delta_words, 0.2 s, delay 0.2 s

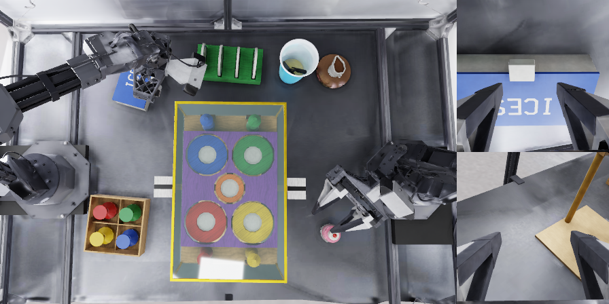R 210 704 -88, -71 25 -65, -70 -24 67, 57. L -189 770 256, -16 99 5, -26 0 -96, 44. Camera 865, -1 100 9, 100 1 0

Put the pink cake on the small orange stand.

R right 27 down 47 away 23 tipnear 11 ccw 29 tipright 6 open 1 L left 1 down 2 tipaway 0 open 1
